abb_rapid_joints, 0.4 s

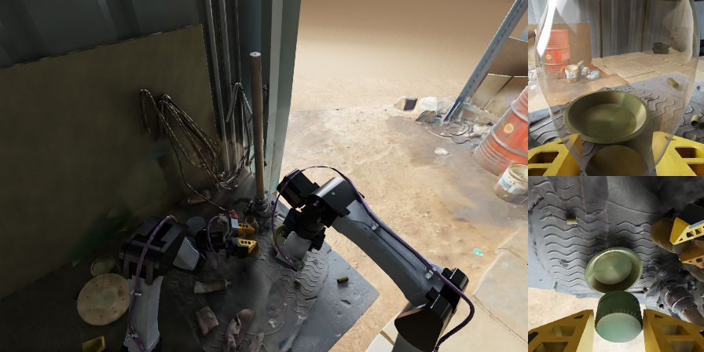R joints 44 103 113 -85 0 -113, 271 -53 242, 18 17 -97, 38 90 23, 27. L joints -13 124 43 78 66 0, 361 70 96, 19 -98 -2, -98 -19 4, 40. Camera -95 25 867, 69 2 -73, 4 -100 2
T_ROB_R: MoveAbsJ [43.7,103.1,112.5,-84.8,0.3,-112.8], vmax, fine, tool0;
T_ROB_R: g_MoveTo 27.2;
T_ROB_L: MoveAbsJ [-13.2,124.0,42.9,78.5,65.9,0.3], vmax, fine, tool0;
T_ROB_L: g_MoveTo 40.4;

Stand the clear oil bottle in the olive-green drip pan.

T_ROB_R: MoveAbsJ [43.7,99.2,110.9,-81.7,0.3,-112.8], vmax, fine, tool0;
T_ROB_R: g_MoveTo 0.0;
T_ROB_L: MoveAbsJ [-17.8,111.4,41.4,65.2,63.3,4.3], vmax, fine, tool0;
T_ROB_L: g_MoveTo 19.8;
